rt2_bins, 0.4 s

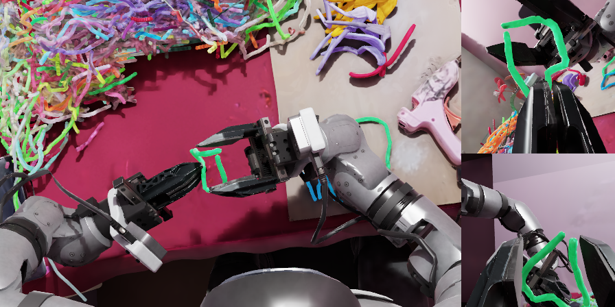R 196 82 207, -13 80 59, 98 20 -6, 44. L 197 109 155, 37 -92 14, -56 -33 -76, 3. Camera 130 -20 940, 11 11 -99, -10 -99 -12

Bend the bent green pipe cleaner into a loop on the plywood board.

0 132 125 131 129 124 120 0 129 126 125 131 128 127 255
